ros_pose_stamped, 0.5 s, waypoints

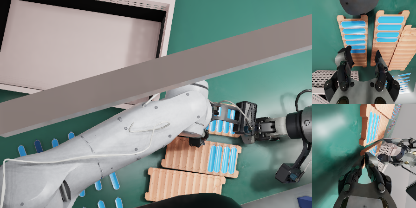R 275 -239 21, 13 80 -58, 9 58 81, 0. L 307 -149 42, -8 -21 -97, -93 36 0, 63. Camera 205 -17 1186, 15 -4 -99, -23 -97 0
right_pose: {position: {x: 0.2753, y: -0.2392, z: 0.0210}, orientation: {x: 0.071, y: 0.887, z: 0.454, w: 0.036}}
right_gripper: {position: 0.0000}
left_pose: {position: {x: 0.3069, y: -0.1489, z: 0.0425}, orientation: {x: 0.560, y: -0.821, z: 0.063, w: 0.093}}
left_gripper: {position: 0.0625}

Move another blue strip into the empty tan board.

right_pose: {position: {x: 0.2755, y: -0.2393, z: 0.0211}, orientation: {x: 0.071, y: 0.887, z: 0.455, w: 0.037}}
left_pose: {position: {x: 0.3359, y: -0.1505, z: 0.0364}, orientation: {x: 0.561, y: -0.820, z: 0.065, w: 0.091}}
left_gripper: {position: 0.0622}
